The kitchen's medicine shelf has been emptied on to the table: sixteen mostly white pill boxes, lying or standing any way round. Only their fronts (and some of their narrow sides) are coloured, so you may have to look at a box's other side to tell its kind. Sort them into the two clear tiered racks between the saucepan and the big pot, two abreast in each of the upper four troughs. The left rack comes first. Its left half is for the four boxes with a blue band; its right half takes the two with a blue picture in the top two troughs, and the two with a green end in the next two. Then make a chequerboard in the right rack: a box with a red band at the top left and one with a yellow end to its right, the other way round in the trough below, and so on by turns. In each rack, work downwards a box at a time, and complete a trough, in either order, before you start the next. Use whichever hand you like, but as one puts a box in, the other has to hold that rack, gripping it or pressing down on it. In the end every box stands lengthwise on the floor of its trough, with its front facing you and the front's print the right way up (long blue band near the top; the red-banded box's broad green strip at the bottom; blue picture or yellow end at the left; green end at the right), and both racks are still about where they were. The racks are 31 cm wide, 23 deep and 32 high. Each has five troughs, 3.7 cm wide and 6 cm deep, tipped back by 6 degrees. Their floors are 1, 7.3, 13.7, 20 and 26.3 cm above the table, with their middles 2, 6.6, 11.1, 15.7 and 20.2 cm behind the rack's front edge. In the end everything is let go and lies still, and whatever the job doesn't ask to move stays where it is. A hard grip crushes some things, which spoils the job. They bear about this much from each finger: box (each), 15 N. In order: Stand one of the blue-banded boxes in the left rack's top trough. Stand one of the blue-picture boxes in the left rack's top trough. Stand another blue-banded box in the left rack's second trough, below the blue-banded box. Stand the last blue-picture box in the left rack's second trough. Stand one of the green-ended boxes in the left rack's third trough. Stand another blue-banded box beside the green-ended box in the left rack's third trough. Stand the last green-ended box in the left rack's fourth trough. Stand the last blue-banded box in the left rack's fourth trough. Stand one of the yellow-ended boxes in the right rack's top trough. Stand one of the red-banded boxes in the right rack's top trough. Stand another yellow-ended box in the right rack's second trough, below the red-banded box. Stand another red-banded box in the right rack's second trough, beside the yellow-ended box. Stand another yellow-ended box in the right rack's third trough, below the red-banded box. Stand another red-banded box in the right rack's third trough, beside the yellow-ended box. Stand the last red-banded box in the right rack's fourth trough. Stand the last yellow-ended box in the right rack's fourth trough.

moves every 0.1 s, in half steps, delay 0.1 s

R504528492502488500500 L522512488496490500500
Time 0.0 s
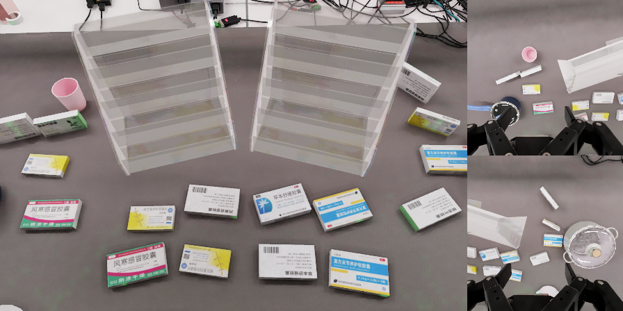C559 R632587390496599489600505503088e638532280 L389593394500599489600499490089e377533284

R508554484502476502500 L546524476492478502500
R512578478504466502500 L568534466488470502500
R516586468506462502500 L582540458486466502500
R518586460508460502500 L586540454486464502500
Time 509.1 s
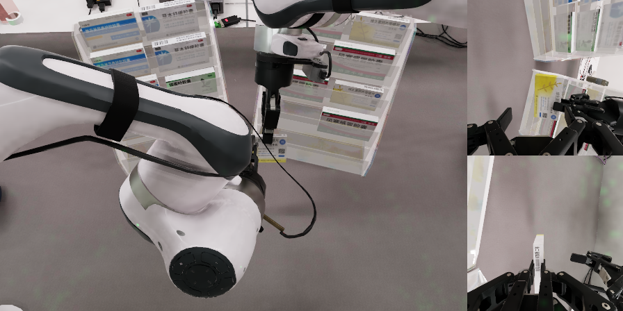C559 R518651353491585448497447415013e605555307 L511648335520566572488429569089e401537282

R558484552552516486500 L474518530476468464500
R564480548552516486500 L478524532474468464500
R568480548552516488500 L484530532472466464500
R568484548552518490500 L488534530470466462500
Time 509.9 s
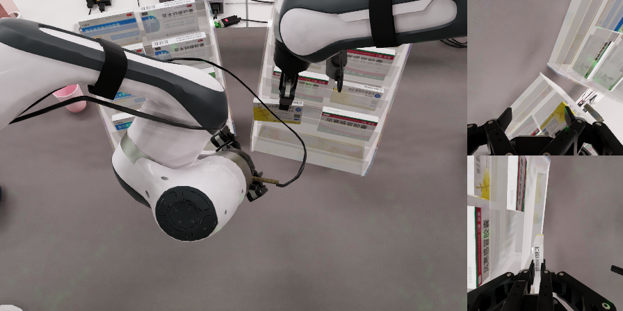C559 R529648374495600498481497402013e611543294 L508654345521574564443456570089e399538288

R564506546550516496500 L506534534468464464500
R558516544550516498500 L506534532468464464500
R544514520534512500500 L506534532468462466500
R534508500520508500500 L506534532468462466500
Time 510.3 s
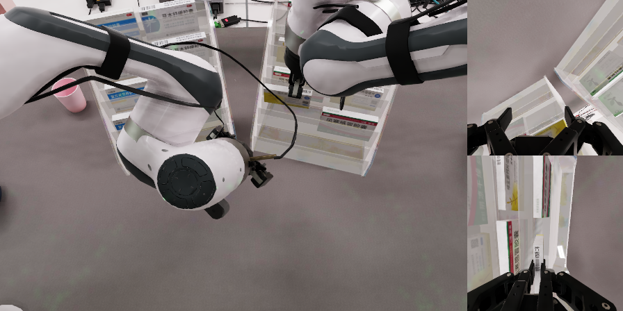C559 R535651384498598522475521405013e613540290 L508659350522579558425476562089e398541294

R526494490510506500500 L508532532468462466500
R520486490506504502500 L508532532468462468500
R520484490506504502500 L506532532468460468500
R520488490504504502500e502486468 L506532532468460468500
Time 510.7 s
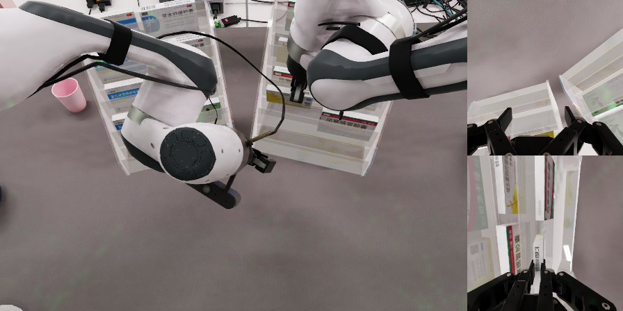C559 R536652384498597525474523406013e613539288 L508664354523583551412495548089e398545300

R520492488e500488470 L508532532468460470500
R512496486 L508532532468458470500
R500500484 L508532532468458470500
R496502492 L508532532468458470500
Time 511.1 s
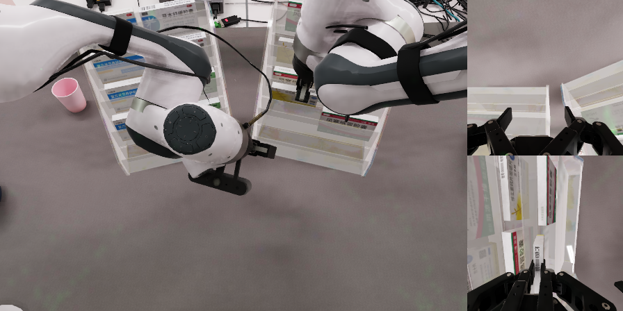C559 R539650383499596527473526407013e613538285 L508669359523586545405511528089e398549306

R498504500 L508532532468458472500
R496504504 L508532532468458472500
R496504506 L508532530468456474500
R496504504 L510532530470456474500
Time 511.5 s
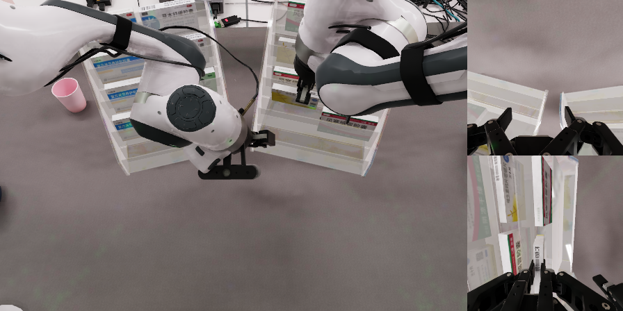C559 R539650382498597526471524407013e613537285 L508673363524589538403523508089e397554311

R496504504 L510532528470456476500
R496504504e484504496 L510532528470456476500
R496504504e484504496 L510530524470454476500
R496504504 L508528522472456478500
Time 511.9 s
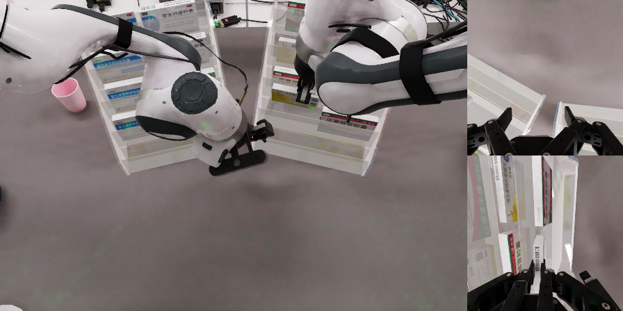C559 R539650382498597526472524407013e613537284 L508679366524592531406530483089e397559316

R494504502 L508518516478466482500
R496502504 L508514514478468482500
R500500506 L508512512478466482500
R500498506 L506508510482470484500e498510508
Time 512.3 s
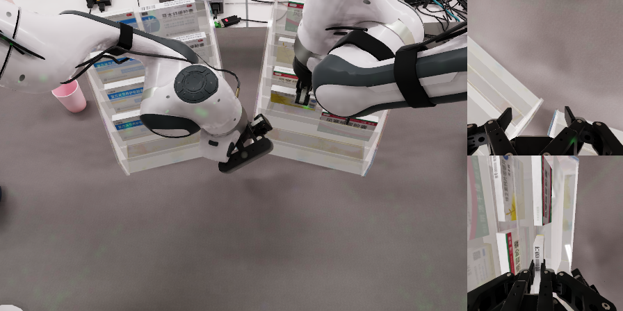C559 R539651382498597526473524407013e612538284 L508683367524594525413533463089e397563319

R498496506 L506508510484474486500e500510508
R498498504 L504510508488478488500
L506510508490480488500
Re488502492 L508506508492486490500
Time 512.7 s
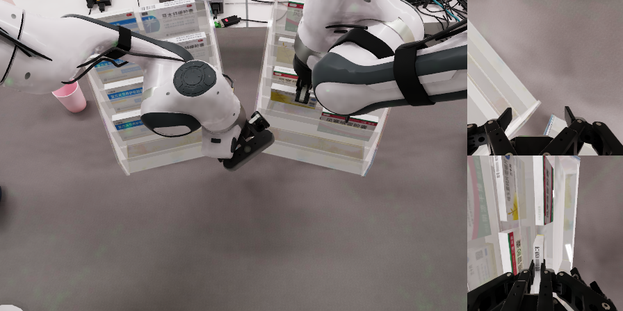C559 R538650383498597526472524407013e612538284 L508686368525594521419533451089e397565321

Re490500492 L510502506494490492500
L510498508496492492500
L508494508498494494500
L508494508498494494500
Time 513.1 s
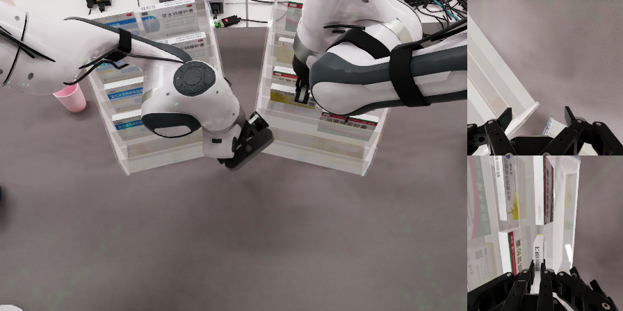C559 R538651383498597526473524407013e610538283 L508687368526595520421532447089e397566321

L508492506500494494500
L506494506500496494500
L504498504
hold
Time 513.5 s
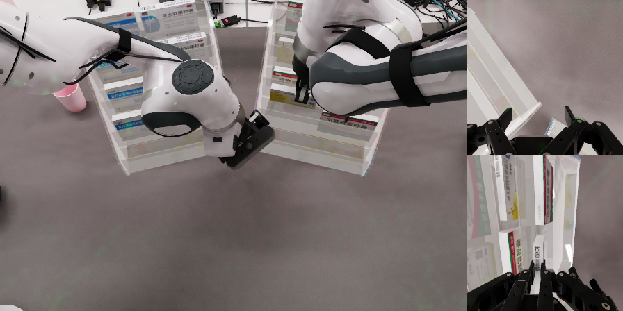C559 R538651383498597526473524407013e610538283 L509687369528594520423534446089e397566321

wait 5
L496498500
L496504500
L496510500
L498514500
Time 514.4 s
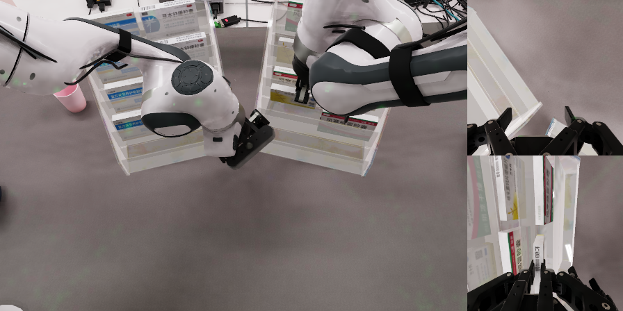C559 R538651383498597526473524407013e610538283 L509687369528594520424534445089e398566321

L500516498
L500518498
L502518498
R500512498498498498500 L502522498
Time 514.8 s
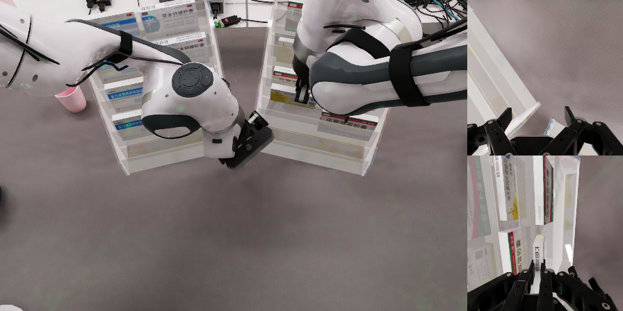C559 R538651383498597526473524407013e610538283 L508689369528594520424534445089e398566321

R500526498496498494500 L504524498
R500538498494496492500e468516506 L504520498
R498544498494496492500e462518508 L504518498
R496542500496498492500 L502518498
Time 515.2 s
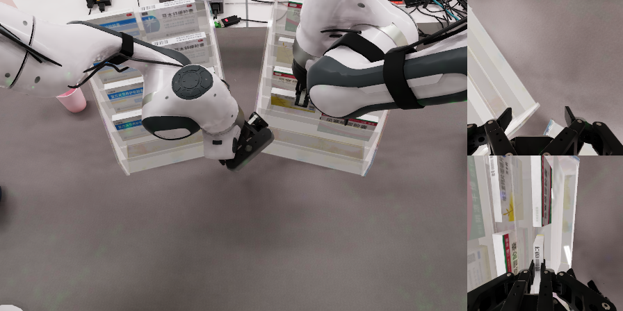C559 R539655382500597523474523406013e608539284 L508689369528594520424534445089e399566321

R494536502496498494500 L502518498
R496528504 L502518498
R498516506 L502518498
R500512506 L502518498
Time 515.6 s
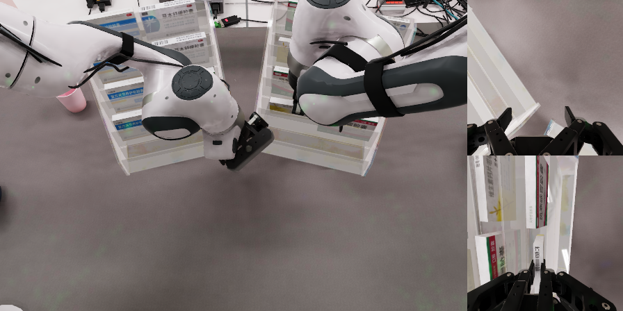C559 R538660381502598522476522405013e604541285 L509689369528594521424535445089e399567321

R500512506 L500518496
R498514506 L498518496
R498518506e480510498 L498518496
R498518506e480510496 L496518496
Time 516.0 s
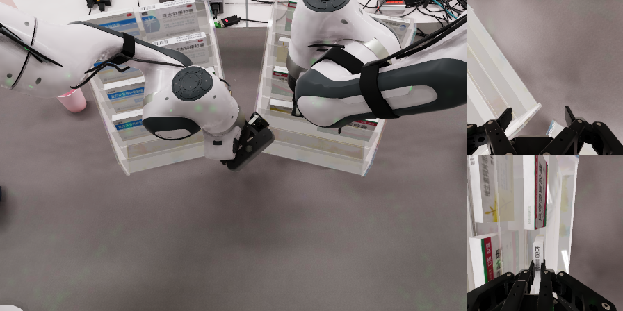C559 R538662381503598521475521405013e603542285 L509689369529593521424536446089e399567322

R498512506 L496518494
R496508504 L496518494
R496504504 L496518494
R498502504 L496518494
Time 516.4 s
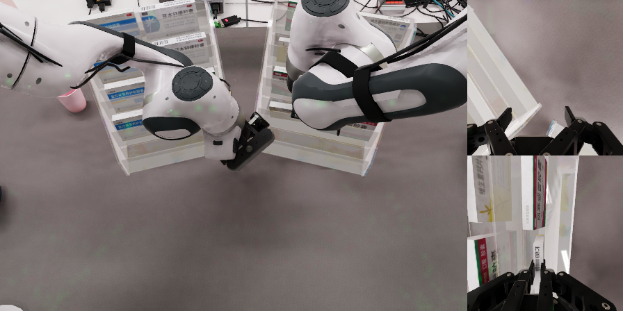C559 R538664381503598521476521405013e601543285 L509689369529593521424536446089e399567322

R500500504 L496518494
R500500504 L496518494
L496518494
L496518494
